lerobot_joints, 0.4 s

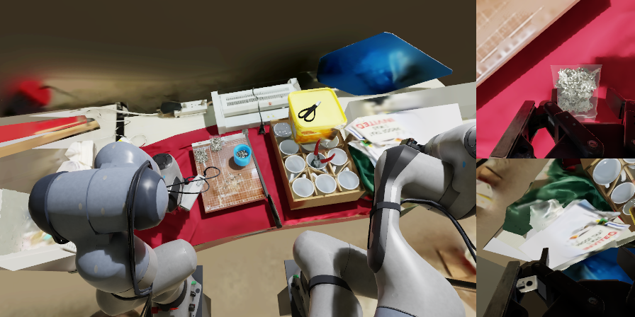R joints -28 -65 -15 -155 -17 122 5, 244 -508 419, 40 -32 -86, 62 79 -1, 88. L joints 25 -1 -26 -170 3 169 -69, 323 242 17, 0 1 -100, -90 43 0, 68. Camera -123 16 1096, 51 -2 -86, -6 -100 -1
{"right_j1.pos": -27.7, "right_j2.pos": -65.1, "right_j3.pos": -15.4, "right_j4.pos": -155.4, "right_j5.pos": -17.0, "right_j6.pos": 122.1, "right_j7.pos": 5.1, "right_grip.pos": 100, "left_j1.pos": 24.8, "left_j2.pos": -1.3, "left_j3.pos": -26.0, "left_j4.pos": -169.5, "left_j5.pos": 3.1, "left_j6.pos": 168.9, "left_j7.pos": -68.7, "left_grip.pos": 77}

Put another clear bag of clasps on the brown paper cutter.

{"right_j1.pos": -27.7, "right_j2.pos": -65.1, "right_j3.pos": -15.4, "right_j4.pos": -155.4, "right_j5.pos": -17.0, "right_j6.pos": 122.1, "right_j7.pos": 5.1, "right_grip.pos": 100, "left_j1.pos": 25.0, "left_j2.pos": 0.2, "left_j3.pos": -26.1, "left_j4.pos": -168.8, "left_j5.pos": 1.8, "left_j6.pos": 169.2, "left_j7.pos": -67.4, "left_grip.pos": 11}
